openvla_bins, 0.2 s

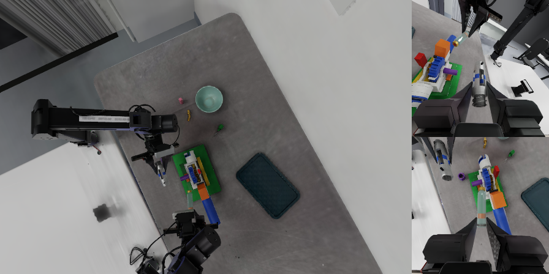R -53 269 722, -8 -29 95, 99 -8 6, 19. L -168 123 757, 11 93 36, -85 27 -44, 27. Camera 936, 0 -11 -99

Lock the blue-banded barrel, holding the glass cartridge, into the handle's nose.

113 132 130 134 127 105 0 128 128 128 128 128 128 0
